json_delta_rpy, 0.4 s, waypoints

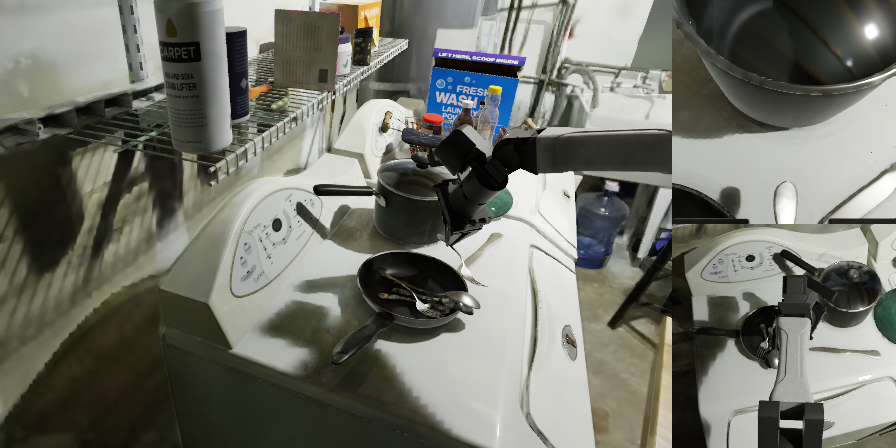R 512 -67 77, 45 -42 -79, -62 -78 5, 7. Camera 291 679 537, 47 -72 -51, -82 -57 6

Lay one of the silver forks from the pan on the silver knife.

{"arm": {"position": {"x": -30.6, "y": -87.9, "z": 16.5}, "rotation": {"roll": 2.0, "pitch": -1.4, "yaw": -1.6}, "grip": 0.00}}
